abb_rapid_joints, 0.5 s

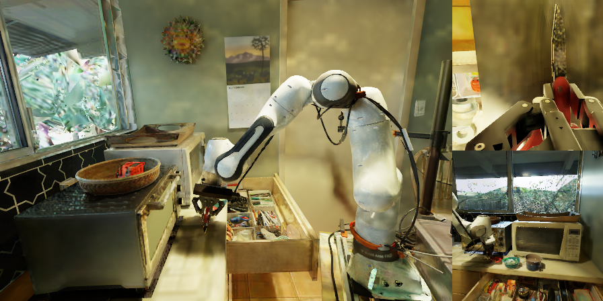R joints -20 13 23 -128 1 151 69, 595 40 262, 18 10 -98, 92 35 21, 23. Camera 196 762 740, 37 -90 -22, -93 -37 -4
MoveAbsJ [-20.0,12.8,22.7,-127.5,1.4,151.1,68.9], vmax, fine, tool0;
g_MoveTo 23.4;

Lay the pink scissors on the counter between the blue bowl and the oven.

MoveAbsJ [-19.1,14.1,22.1,-129.0,0.0,155.0,70.4], vmax, fine, tool0;
g_MoveTo 0.1;
